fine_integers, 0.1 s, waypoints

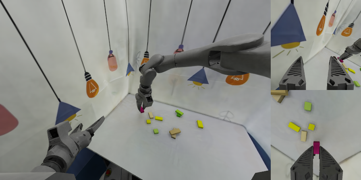R 410 -24 72, 20 6 -98, -30 95 0, 25. L 213 256 171, 93 -1 -38, 11 -95 30, 119. Base. Camera -117 24 588, 84 0 -55, -1 -100 -1
41019,-2420,7185,-4462,29017,451,2514,21315,25601,17101,24268,3929,16325,11925,0,0,0

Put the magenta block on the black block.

43473,-2505,7296,-4537,29074,376,1393,21328,25607,17092,24271,3931,16323,11925,-18,-16,-3
